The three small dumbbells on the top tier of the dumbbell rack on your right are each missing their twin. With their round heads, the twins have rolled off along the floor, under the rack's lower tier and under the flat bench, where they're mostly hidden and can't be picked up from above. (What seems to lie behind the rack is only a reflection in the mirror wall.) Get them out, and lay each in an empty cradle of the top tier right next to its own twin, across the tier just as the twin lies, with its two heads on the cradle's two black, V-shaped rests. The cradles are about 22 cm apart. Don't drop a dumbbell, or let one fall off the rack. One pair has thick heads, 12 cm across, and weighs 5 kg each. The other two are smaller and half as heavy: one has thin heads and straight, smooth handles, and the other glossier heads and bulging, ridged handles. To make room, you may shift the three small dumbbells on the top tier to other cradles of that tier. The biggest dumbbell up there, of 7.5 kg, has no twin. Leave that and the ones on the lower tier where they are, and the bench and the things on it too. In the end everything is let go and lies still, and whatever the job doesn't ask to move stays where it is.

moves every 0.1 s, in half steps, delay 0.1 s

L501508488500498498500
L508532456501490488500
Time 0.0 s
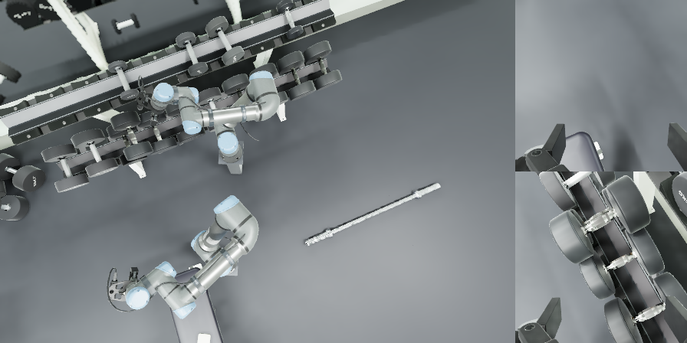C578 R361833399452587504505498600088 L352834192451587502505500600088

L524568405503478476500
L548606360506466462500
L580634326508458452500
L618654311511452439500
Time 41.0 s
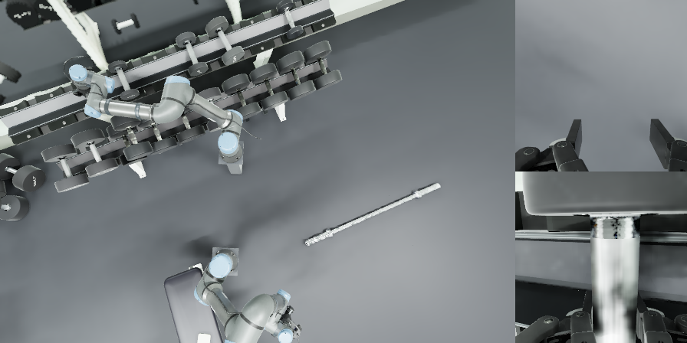C578 R249868447460591511583531545034 L544969125510598514440517422062

R498502500502500500529
R498498500500500500529
R500500500500500500521
R500500500500500500508
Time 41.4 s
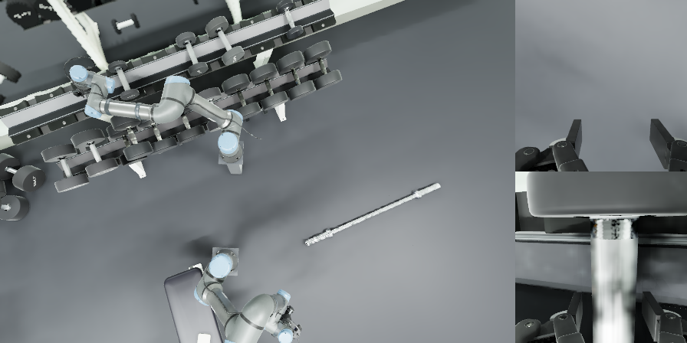C578 R248867447459591511583532546063 L544969125510598514440517422062

R502510502
R502506500
R502506500
R502506498
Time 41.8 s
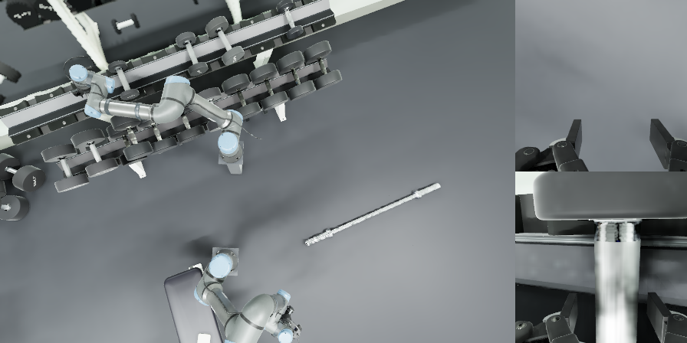C578 R248868447459591511583532546063 L544969125510598514440517422062

R508496498
R512486495
R522464491
R529450485500502500500
R539426474498506502500
R547416468498510504500
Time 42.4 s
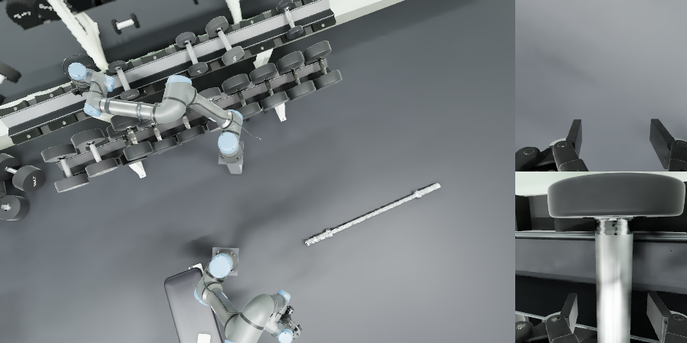C578 R253858445459590511583533544063 L544969125510598514440517422062

R552410456498514506500
R556410450498518508500
R555412440498522510500
R557416435499524512500
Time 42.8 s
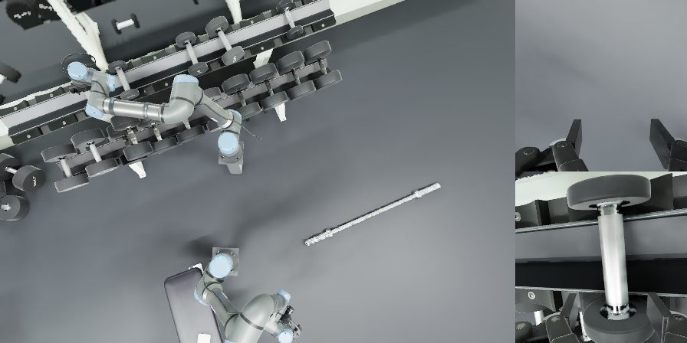C578 R262841436455588515586538535063 L544969125510598514440517422062

R555422428499526514500
R555422426499528514500
R555426420501532516500
R556428417503532516500
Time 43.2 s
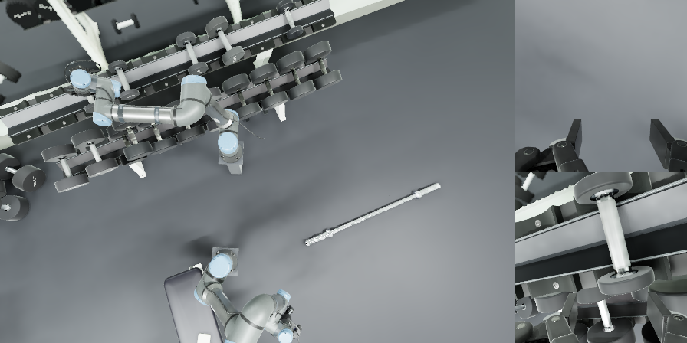C578 R272825423450584523586546519063 L544969125510598514440517422062

R551438422503532516500
R545444428503530514500
R536460442502524510500
R530470451504518508500
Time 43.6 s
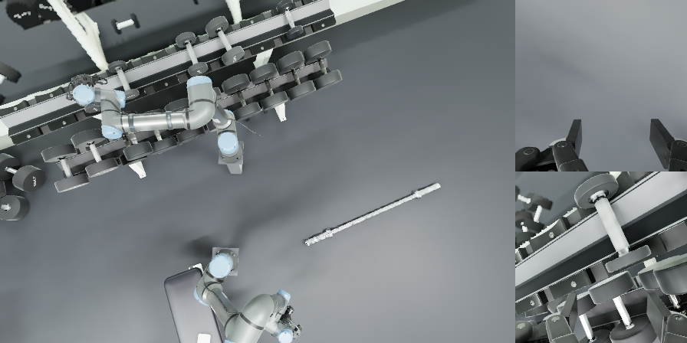C578 R281814409447578534584555504063 L544969125510598514440517422062

R517488475502510504500
R507500488
R502506500
R502506500
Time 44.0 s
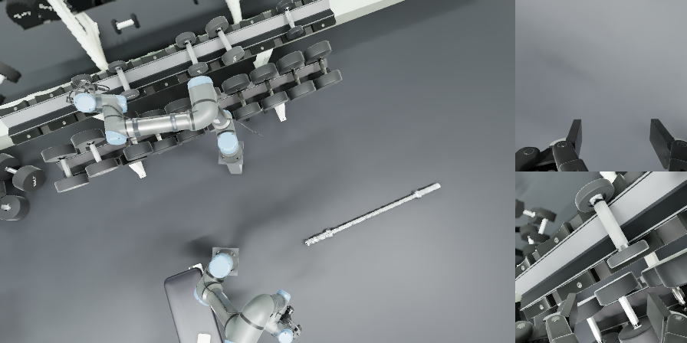C578 R283812406447576537582557501063 L544969125510598514440517422062

R502506500
R500506500
R500506500
R500504500
R500504500
R500504500
R500504500
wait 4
R491526484500500498500
R469594437502498490500
R446692370503498478500
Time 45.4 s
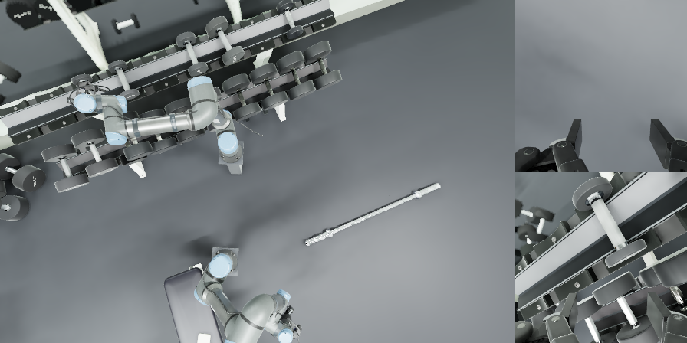C578 R281818403449578537584555501063 L544969125510598514440517422062

R445792306507496468500
R470712361505498476500
R501756338511496473500
R542822308519496469500
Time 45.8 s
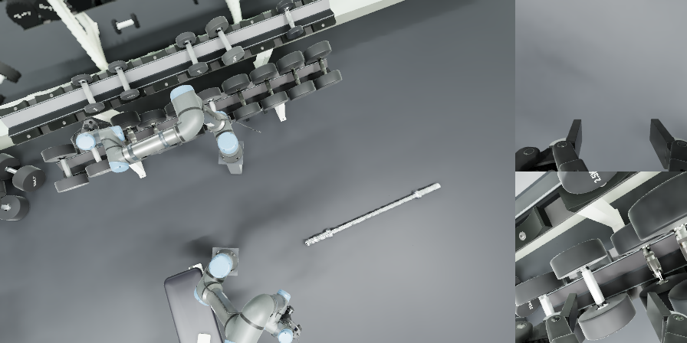C578 R274859376462584539592540504063 L544969125510598514440517422062

R543784330517496473500
R590786354523496475500
R646820363533494475500
R633780382529494479500
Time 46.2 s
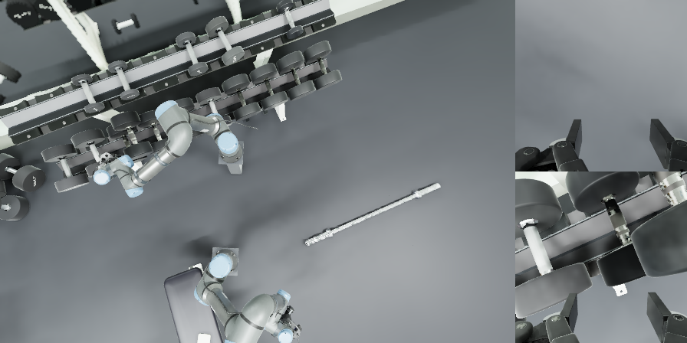C578 R291922342477582552597520511063 L544969125510598514440517422062

R655744429533492485500
R689742464540490488500
R669708471536490490500
R655660511534488497500
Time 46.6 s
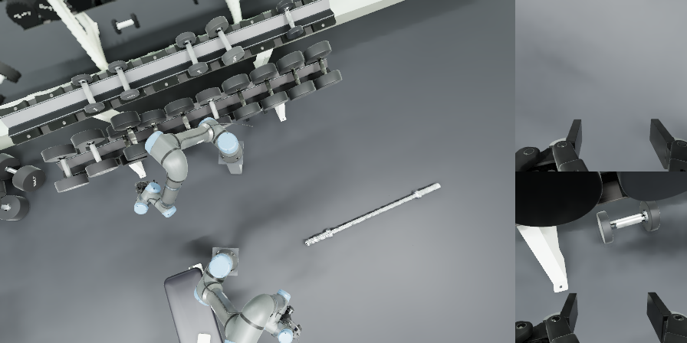C578 R323967333481570569598507520063 L544969125510598514440517422062

R652640539536486500500
R685656564544482502500
R629596566532484505500
R576550547520488503500
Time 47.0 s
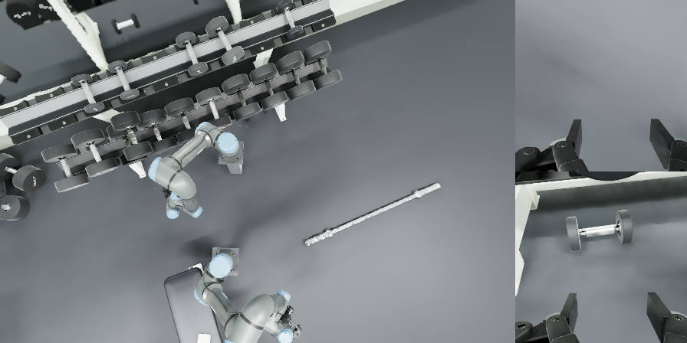C578 R350990342473553580595503530063 L544969125510598514440517422062

R531520521508494502500
R506504504
hold
hold
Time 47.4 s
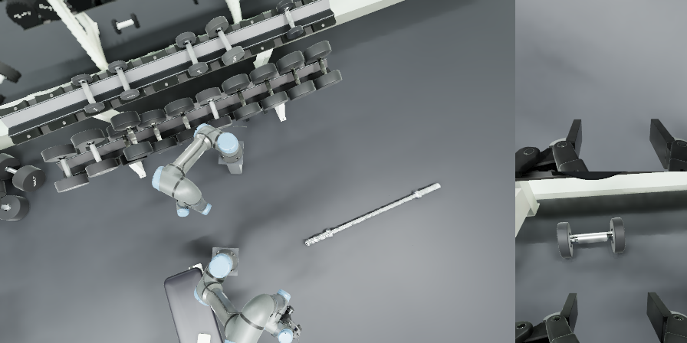C578 R354992345471550582595502532063 L544969125510598514440517422062

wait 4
R490508502498504504500
R463532520489516515500
R426564545477532531500
R394592583468548547500
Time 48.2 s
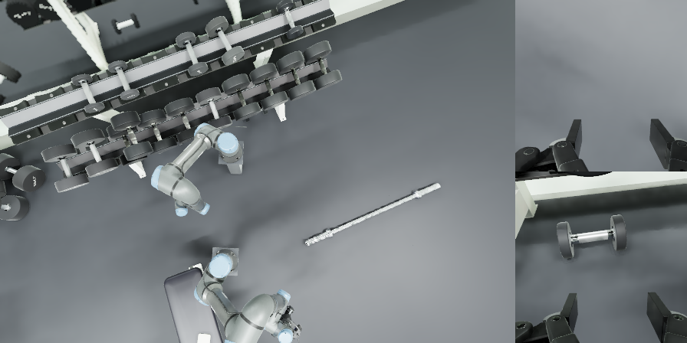C578 R348997348474553581596512523063 L544969125510598514440517422062

R373608620465560560500
R367616658463570570500
R374614692465576576500
R395604717471578577500
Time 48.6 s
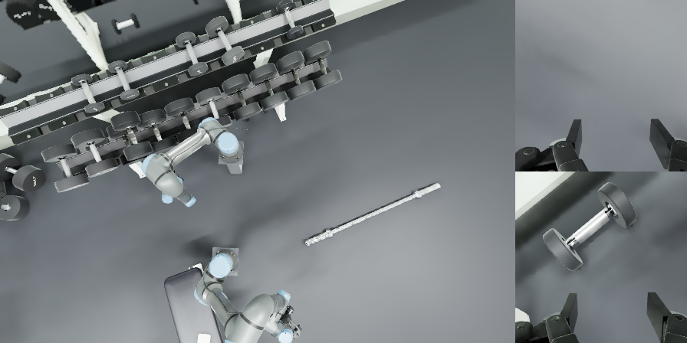C578 R324999374482562576582552477063 L544969125510598514440517422062

R424590726479574575500
R455574710485564567500
R479554671490550552500
R495534610495532532500
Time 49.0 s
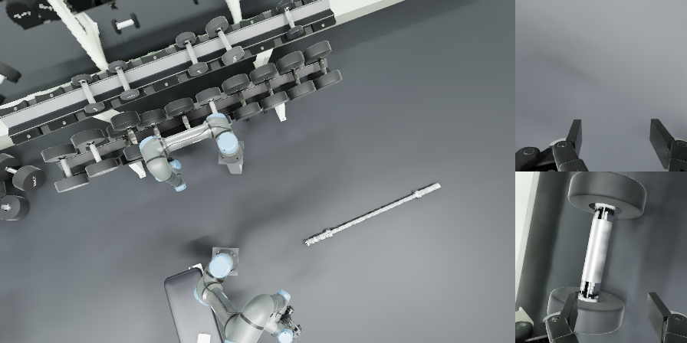C578 R313999412486564575536574443063 L544969125510598514440517422062

R500516550499516514500
R503506512
hold
hold
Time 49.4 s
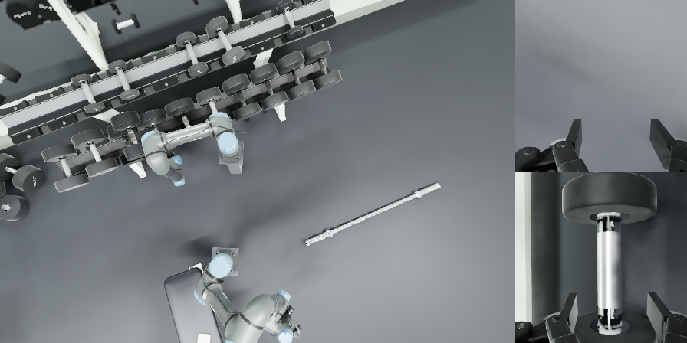C578 R313999418488564576527576441063 L544969125510598514440517422062

hold
R500510510
R499516520
R497522526
R497522526
R499516518
R501516520
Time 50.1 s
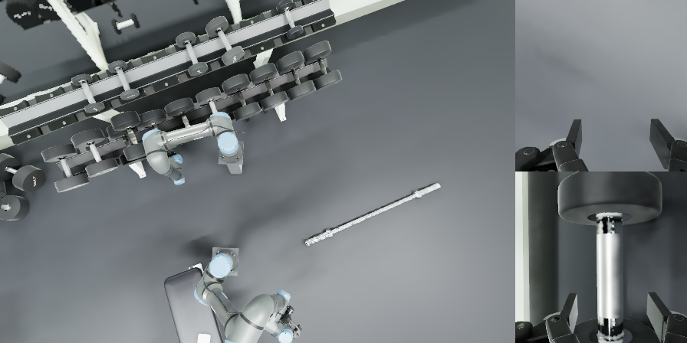C578 R312999423488564576527575440063 L544969125510598514440517422062

R499516520
R499522526
R497522526
R499516520
